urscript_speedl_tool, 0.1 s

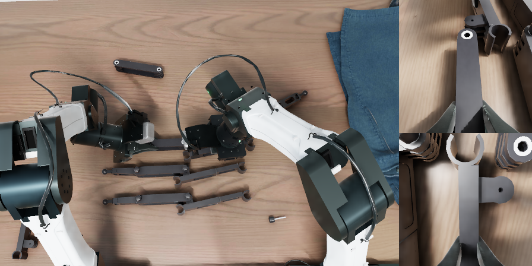R 17 879 274, -33 94 -7, -20 0 98, 11. L -131 882 289, 81 59 2, 4 -1 -100, 19. Camera 907, -2 94 34, 100 2 0

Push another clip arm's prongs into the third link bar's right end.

speedl(in_tool([-0.004, 0.004, -0.005, 0.00, 0.00, 0.00]), a=5) # right
rq_move(255) # right
speedl(in_tool([0.000, 0.000, 0.000, 0.00, 0.00, 0.00]), a=5) # left
rq_move(223) # left
